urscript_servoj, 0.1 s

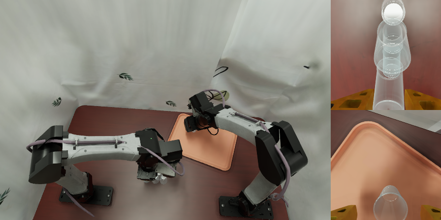R joints 33 98 61 -30 6 12, 327 -112 73, 38 14 -92, 35 -94 0, 56. L joints -72 89 66 -70 -2 18, 85 72 113, 2 7 -100, -100 0 -3, 25. Camera -138 4 871, 55 3 -83, 8 -100 2
servoj([0.5757, 1.7061, 1.0616, -0.5257, 0.0980, 0.2071]) # right
rq_move(103) # right
servoj([-1.2606, 1.5576, 1.1524, -1.2246, -0.0386, 0.3093]) # left
rq_move(186) # left

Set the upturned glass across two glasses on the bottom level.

servoj([0.5740, 1.7408, 1.0346, -0.4709, 0.0981, 0.2124]) # right
rq_move(106) # right
servoj([-1.2723, 1.5712, 1.1343, -1.1917, -0.0375, 0.3025]) # left
rq_move(193) # left
